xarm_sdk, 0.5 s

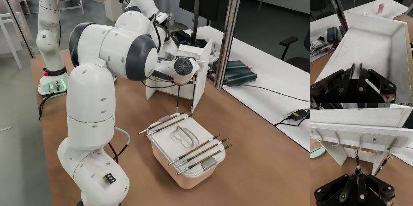R 557 -126 246, 41 62 -67, 83 -56 -1, 6. L 637 94 333, 43 -30 -86, -56 -83 1, 23. Camera -12 -938 878, 36 70 -62, 89 -46 -1
right.set_servo_cartesian([556.6, -126.3, 245.6, -179.1, -48.0, 55.2])
right.set_gripper_position(61)
left.set_servo_cartesian([636.9, 93.9, 333.1, 179.6, -31.2, -34.1])
left.set_gripper_position(220)

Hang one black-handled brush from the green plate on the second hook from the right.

right.set_servo_cartesian([569.0, -116.9, 235.5, -179.4, -48.1, 55.4])
right.set_gripper_position(0)
left.set_servo_cartesian([633.1, 97.0, 305.3, 179.6, -29.9, -34.0])
left.set_gripper_position(218)
